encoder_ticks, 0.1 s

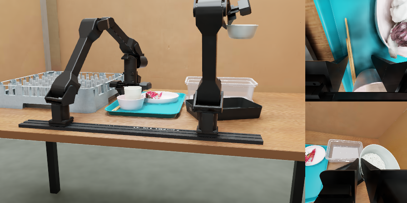R joints -4 70 86 -57 9 -11, 324 -298 343, 73 -22 -65, -7 -97 25, 4. L joints -19 126 92 -57 0 -13, 381 112 15, -3 1 -100, -10 -99 -1, 59. Camera -877 -260 319, 95 20 -23, 21 -98 0
1999,2844,3022,1398,2156,1923,4,1830,3479,3092,1395,2047,1895,59

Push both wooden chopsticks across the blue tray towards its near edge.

1999,2844,3022,1398,2156,1923,0,1823,3482,3099,1383,2020,1885,29
